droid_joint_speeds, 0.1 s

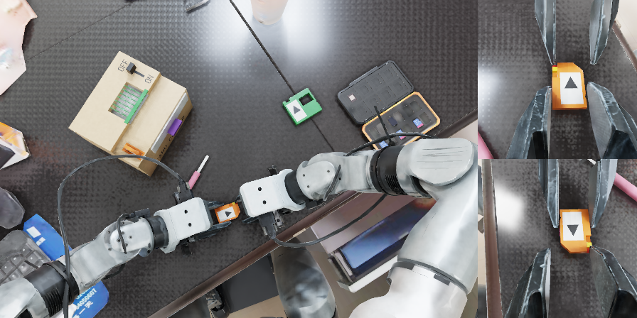R joints -66 -62 115 -2 49 -23 18, 195 -67 24, 2 76 -65, 100 -3 -1, 29. L joints -63 50 -102 -1 -49 -10 -19, 202 -29 21, -4 -84 -54, -100 4 1, 26. Camera 142 -47 720, 19 -6 -98, -35 -94 -1

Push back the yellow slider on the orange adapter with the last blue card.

[-0.03, 0.03, -0.01, -0.06, 0.01, 0.07, -0.05, 0.64, 0.00, 0.00, 0.00, 0.00, 0.00, 0.00, 0.00, 1.00]
